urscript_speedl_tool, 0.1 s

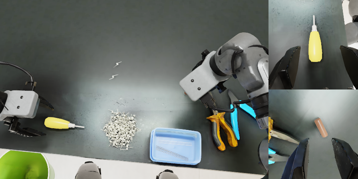R 153 565 229, -19 98 3, -62 -15 77, 32. L -202 574 141, 63 76 -13, -16 -3 -99, 57. Camera 633, 0 94 35, 100 0 0

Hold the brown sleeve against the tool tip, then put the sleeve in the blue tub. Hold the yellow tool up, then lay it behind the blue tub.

speedl(in_tool([-0.023, 0.053, 0.035, 0.31, -0.23, -0.58]), a=5) # right
rq_move(167) # right
speedl(in_tool([0.004, -0.010, -0.002, 0.00, 0.00, 0.00]), a=5) # left
rq_move(79) # left
